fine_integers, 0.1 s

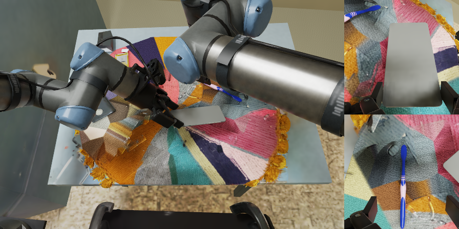R 524 -53 124, -1 -24 -97, -88 47 -11, 88. L 390 49 83, -10 -70 -71, -89 -26 38, 75. Camera 61 3 765, 44 8 -90, 9 -99 -5
52435,-5314,12375,15208,-25781,3042,8754,39008,4931,8251,20149,-12948,4124,7529

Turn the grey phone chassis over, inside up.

47302,-6876,16992,16526,-27828,3894,8760,38735,4232,10356,22033,-8226,1404,6464
